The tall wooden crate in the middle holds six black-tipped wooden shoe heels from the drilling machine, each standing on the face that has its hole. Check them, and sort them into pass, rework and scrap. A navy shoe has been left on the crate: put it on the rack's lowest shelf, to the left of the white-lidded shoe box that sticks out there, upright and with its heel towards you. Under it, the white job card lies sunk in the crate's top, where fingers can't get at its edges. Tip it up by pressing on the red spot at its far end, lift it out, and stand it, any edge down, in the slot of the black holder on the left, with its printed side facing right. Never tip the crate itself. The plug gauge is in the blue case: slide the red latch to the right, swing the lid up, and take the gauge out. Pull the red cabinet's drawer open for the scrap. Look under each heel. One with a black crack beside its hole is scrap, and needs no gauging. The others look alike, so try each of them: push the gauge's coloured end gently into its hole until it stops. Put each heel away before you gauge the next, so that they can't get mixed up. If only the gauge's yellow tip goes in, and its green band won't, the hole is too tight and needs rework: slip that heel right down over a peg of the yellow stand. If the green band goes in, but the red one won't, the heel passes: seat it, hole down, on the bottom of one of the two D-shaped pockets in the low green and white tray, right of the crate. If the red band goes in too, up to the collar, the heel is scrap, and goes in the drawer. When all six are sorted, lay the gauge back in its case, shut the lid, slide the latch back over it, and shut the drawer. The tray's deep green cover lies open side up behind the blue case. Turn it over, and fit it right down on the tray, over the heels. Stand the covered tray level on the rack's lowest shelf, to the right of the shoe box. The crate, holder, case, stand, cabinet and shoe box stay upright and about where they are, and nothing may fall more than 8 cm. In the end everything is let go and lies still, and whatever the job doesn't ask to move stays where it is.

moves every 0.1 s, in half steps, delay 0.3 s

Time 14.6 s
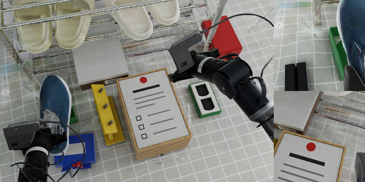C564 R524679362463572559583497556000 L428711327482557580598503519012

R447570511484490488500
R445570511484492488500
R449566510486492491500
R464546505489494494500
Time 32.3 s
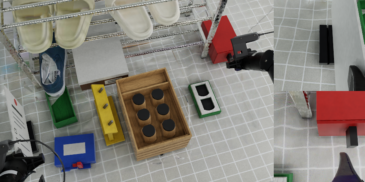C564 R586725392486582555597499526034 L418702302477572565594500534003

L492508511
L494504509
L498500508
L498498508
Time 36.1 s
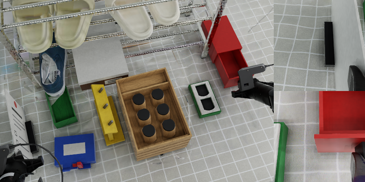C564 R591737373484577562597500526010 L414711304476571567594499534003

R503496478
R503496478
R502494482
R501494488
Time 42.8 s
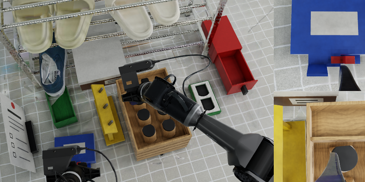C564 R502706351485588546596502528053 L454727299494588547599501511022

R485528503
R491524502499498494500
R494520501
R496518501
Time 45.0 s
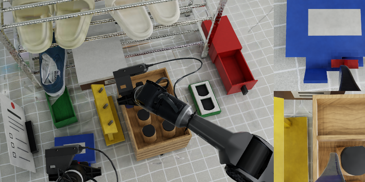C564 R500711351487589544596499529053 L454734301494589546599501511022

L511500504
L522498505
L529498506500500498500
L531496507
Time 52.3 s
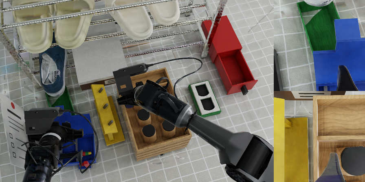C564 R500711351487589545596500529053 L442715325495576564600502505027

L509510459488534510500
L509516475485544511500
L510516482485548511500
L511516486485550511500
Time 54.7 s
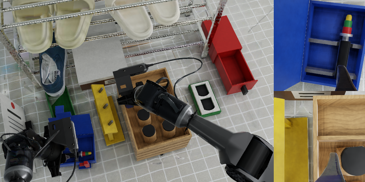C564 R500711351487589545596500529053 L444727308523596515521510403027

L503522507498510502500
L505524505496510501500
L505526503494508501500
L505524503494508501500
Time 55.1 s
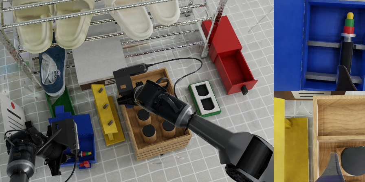C564 R500711351487589545596500529053 L444730310523596514517510402027

L506518501496508501500
L506512499496506501500
L504508499496506499500
L505508497496506499500
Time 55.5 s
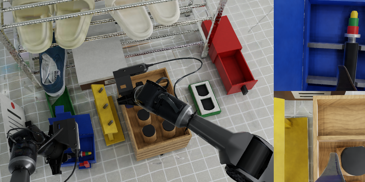C564 R500711351487589545596500529053 L444733311523597512516509402027

L505506497496506499500
L505506497
L505504497
hold
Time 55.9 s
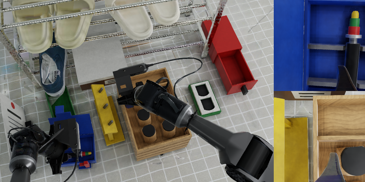C564 R500711351487589545596500529053 L444734311523597512514509401027

hold
hold
hold
hold
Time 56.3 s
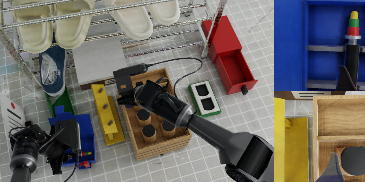C564 R500711351487589545596500529053 L445734311523597511513508401027

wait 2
L500508498
L500514500
L500526502500502502500
L501536504
L502542502
L500542500
L500540500
L500538500
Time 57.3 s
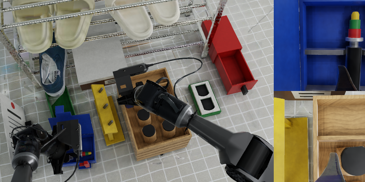C564 R500711351487589545596500529053 L445738311523597509511507401027

L502526500
L502514500
L502506500502498498473
L502506498500498498473
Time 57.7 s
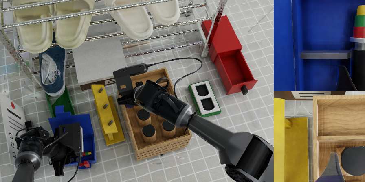C564 R500711351487589545596500529053 L444744311522597509510507401027

L502506498502498498485
L502504498500496498485
L502504498500496498485
L503484496
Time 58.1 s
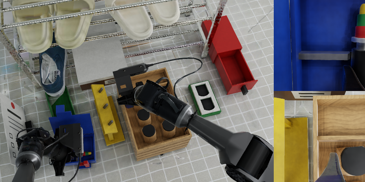C564 R500711351487589545596500529053 L444744311522597509510507401016

L501464494
L509430488
L514398482
L531380468
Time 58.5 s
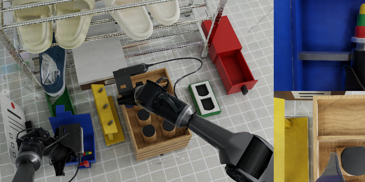C564 R500711351487589545596500529053 L445744311522597510510508401016

L544376454
L563382444508498491490
L573388444514494482490
L580404451518490471490
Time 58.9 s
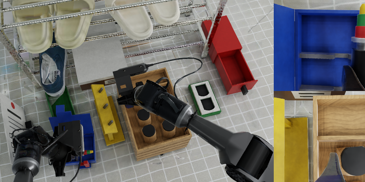C564 R500711351487589545596500529053 L449730308524597510512508401016

L588418453516488461490
L584432458513488456490
L581438464512490453490
L580442468512490451490
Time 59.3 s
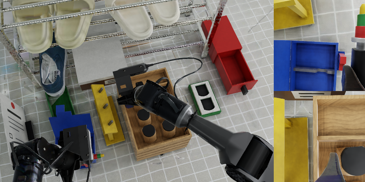C564 R500711351487589545596500529053 L460714300533593519516515402016

L580442468512492451490
L554456479509496467490
L549458482512496472490
L546460485514494474490
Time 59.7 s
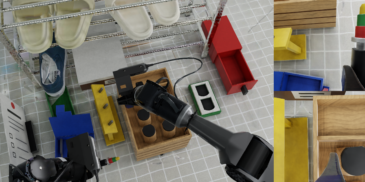C564 R500711351487589545596500529053 L475705294556578528528514405016

L546460483514494474490
L531466490510496480490
L539460488514494474490
L555452481517490467490
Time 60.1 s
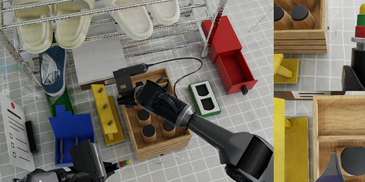C564 R500711351487589545596500529053 L482701291565569533532514406016

L544458485514492472490
L524468493510494484490
L508480500506498493490
L502486500
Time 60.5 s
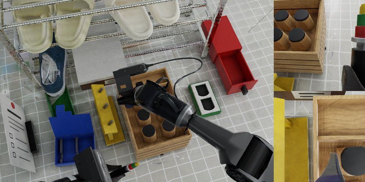C564 R500711351487589545596500529053 L491696288574555540538514409016

L502488498
L500488498
L500490500
L500492500
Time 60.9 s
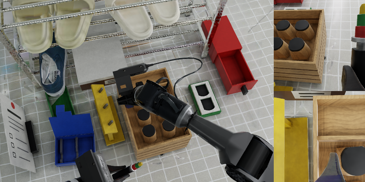C564 R500711351487589545596500529053 L491695288575552541540514409016

L500494500
L500494500
L500494502
L500496502
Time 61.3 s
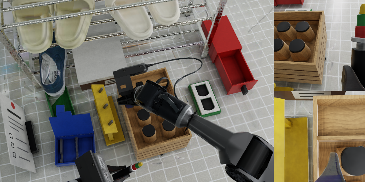C564 R500711351487589545596500529053 L491694288575552542540515410016

hold
hold
hold
R502510502500496500500
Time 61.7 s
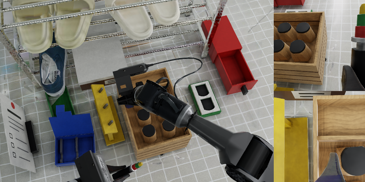C564 R500711351487589545596500529053 L491693288575551542540515410016

R503522505500492500500
R503538507500490500500
R503548507502488500500
R501550504500490500500
R499548504
R499530506
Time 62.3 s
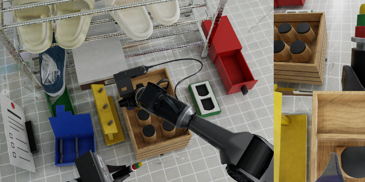C564 R500717351485589544594499534053 L491693288575551542540515410016

R499518506
R501510506
R503510505
R503510505500502500460
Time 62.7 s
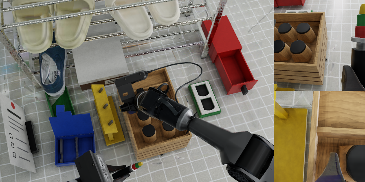C564 R500721351483588544593499537053 L491693288575551542540515410016

R503510505500502500460
R503508505500502500461
R503508505500502500463
R504508503498502500463
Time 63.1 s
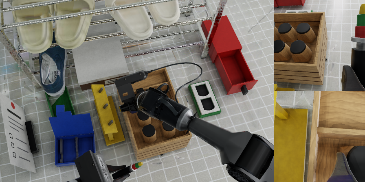C564 R500721351483588544593500537037 L491693288575551542540515410016

R502506502498500498463
R504484501
R504462501
R505434497498500500490
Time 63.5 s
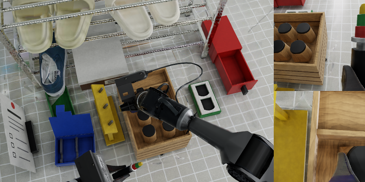C564 R500721352483588544593500536037 L491693288575551542540515410016

R504408493499500504490
R501406488498500508490
R508408471492500521490
R517412457487498534490
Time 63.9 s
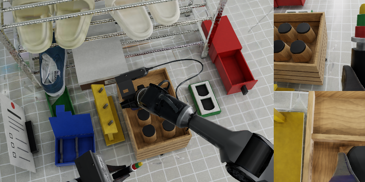C564 R501718353485589544593498535037 L491693288575551542540515410016

R523424448482498545490
R522436443480498549490
R518444444481498551490
R516446444481498551490
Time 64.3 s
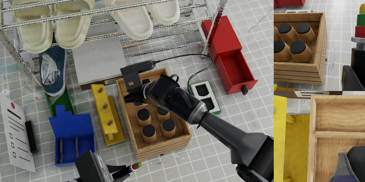C564 R503706349477589540594509534037 L491693288575551542540516410016

R514444444483498552490
R514440444483496552490
R516440444485496552490
R515440446485498552490
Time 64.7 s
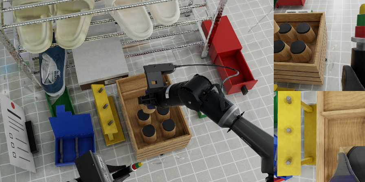C564 R509701341456585529589536529037 L491693288575551542540515410016

R515440446485498554490
R515438446485498554490
R516436444485498554490 L517492524497500493490
R516440444486496548490 L530486543497500487490
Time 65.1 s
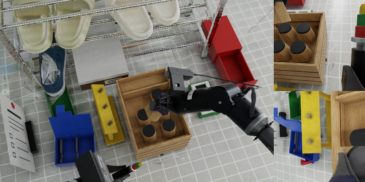C564 R514695333433572520575563521037 L491693288575551542540515410016

R507450455490494537490 L530484541499498487490
R504456462494494529490 L528490543497498487490
R501460467497494524490 L525492538496498489490
R500462469497494522490 L526490534498500489490
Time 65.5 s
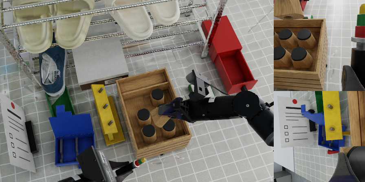C564 R517690326418556516558581512037 L495691292577548541541512409016

R498464471498494520490 L522492531498500491490
R498466473498494518490 L519494525497500493490
R497468475501494516490 L516498520
R497468477501494515490 L515498517499500496490
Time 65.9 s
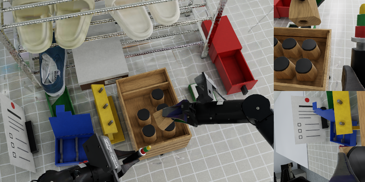C564 R519688324414549515550586508037 L498690298580544541542509410016

R497468477501494515490 L513498517
R497468477501494513490 L513498517499500496490
R497470477501492513490 L513498515499500496490
R496470481504492511490 L510502510
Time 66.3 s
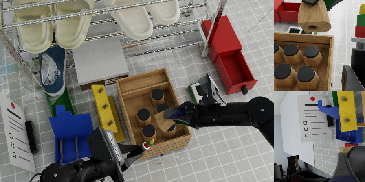C564 R519687323412545514547588506037 L500689301581542541542507410016

R493472482504494511490 L507502508
R493472484504494509490 L504504503
R493474484504494509490 L504504503
R493474484505494507490 L504504501
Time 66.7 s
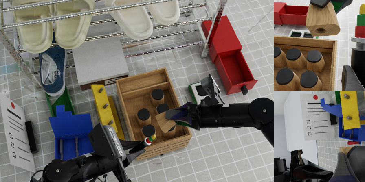C564 R520686322411544513545589506037 L501688303581541542543506410016

R495478487503496507490 L504504501
R496486491 L502504500
R497490495
R496496497
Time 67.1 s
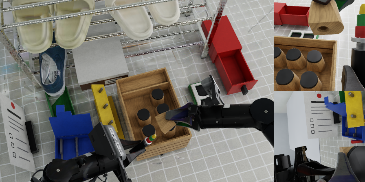C564 R520684321410541512542590507037 L502688303581541542543506410016

hold
hold
hold
hold
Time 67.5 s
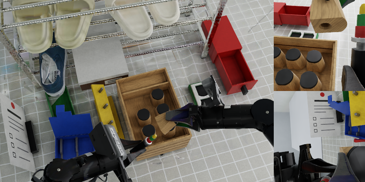C564 R519683320409540512541591507038 L502688303581541542543506410016

R494500499506500489490 L492514509497500505490
R487502495510500480490 L485530515494498511490
R487504495514502472490 L477542522490498518490
R491508502512506472490 L475544521492498521490
R495510505509506475490 L475540519492498521490
R499510506508506479490 L478534516492498517490
R499506506508506483490 L481530514493496515490
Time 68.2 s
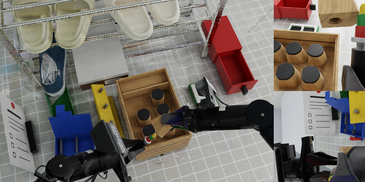C564 R516682318413547511549586513038 L501693305579546540542506409016

R499506506507506487490 L483522511494496511490
R502504509504506493490 L489516512496496509490
R504504511503506496490 L495512515496498509490
R504502511 L498510518496498511490
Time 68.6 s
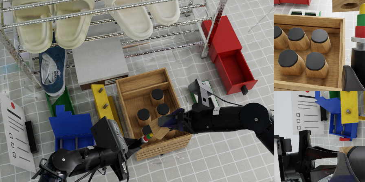C564 R515683317419556514558580517038 L498698307575555537541505409016

R504502511 L501510516496498511490
R504502511 L501508513496498509490
R504502509 L498506508496498507490
R503502505 L497504504
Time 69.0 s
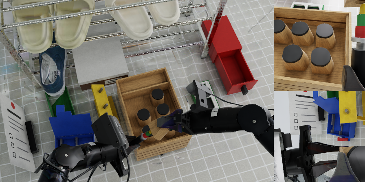C564 R515683317419557515559579517038 L498699309572558537542505409016

L498502502
L496502501
L496502501
hold
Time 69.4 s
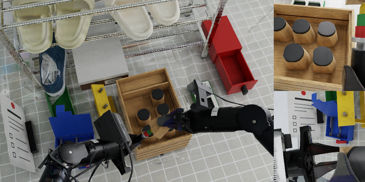C564 R515683318420557517560578517038 L499700310571561536542505409016

hold
hold
hold
hold
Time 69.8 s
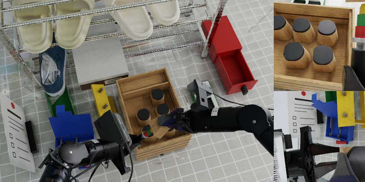C564 R515683318420557517560578517038 L498701310570562536542505410016

L504494503
L507492504
L513488505
L517486506
L519486506
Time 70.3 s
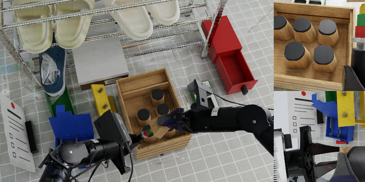C564 R515683318420557517560578517038 L498700311570562537543506410016

L519486506
L521484506
L521484508
L515488507
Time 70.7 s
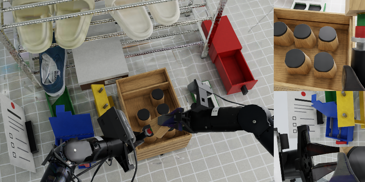C564 R516683318420557517560578517038 L501698311570562537542506410016

L507496504
R496500497 L504498501
R497500495 L504496501
L504496501
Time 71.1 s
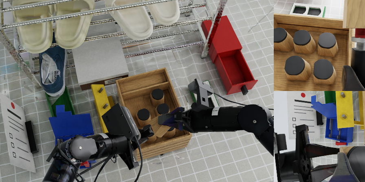C564 R516683318420557518560578517038 L503696312569562536542506410016

L504496501
L504498501
L504498501
hold
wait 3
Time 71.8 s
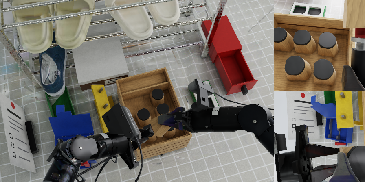C564 R516683319420558518560578517038 L503696313569562536543506410016

L492504498
L484510497
L473522492
L464532486
L457538481
L451544480
L450542473
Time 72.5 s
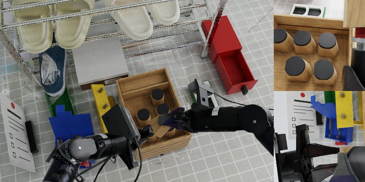C564 R516683318420558517560578516038 L502697312570561537541507409016

R501498504 L450536465500500500490
R513502517505502495490 L463506443505502497490
R525506528506504489490 L477482424509506494490
R536510534509504486490 L487466414512506492490
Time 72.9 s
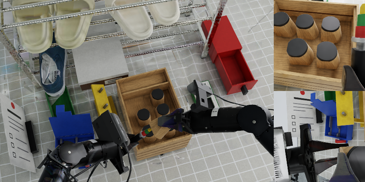C564 R516684317420558516560578516038 L495703310569562538544507410016

R550520545513504478490 L490462410512506492490
R560526554516504473490 L492464410510506492490
R564528556517504469490 L492464412510506492490
R569530559519504467490 L493482437503504495490
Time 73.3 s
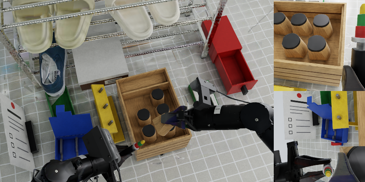C564 R520684321423561519564575518038 L492697299571556542543513411016

R573530562520504465490 L496498462
R569528559517504469490 L498510481495502497490
R569528559517504469490 L497514487494500499490
R571528560517504467490 L497512487494500499490
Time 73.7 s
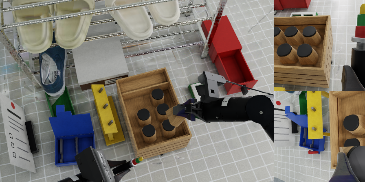C564 R530688329434570527575562522038 L492691290574550544541518411016

R568526557517504469490 L497512487
R572526558519504467490 L498510489
R575526563519504467490 L499506494
R571522562519504469490 L499502496
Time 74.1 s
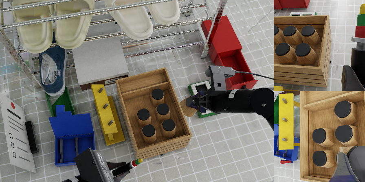C564 R540692337446577534584548525038 L491692289574551544541517411016

R570524566521504468490
R570528566521506468490
R570528564521506470490
R559548557518504473490
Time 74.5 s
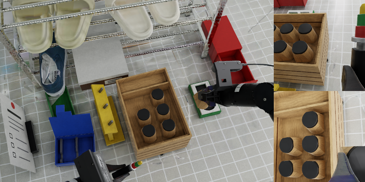C564 R549695344457582539590534527038 L491693289574551543541516410016

R551568550513502476490
R542578544513502478490
R528582534510502484490
R513584525508500489490
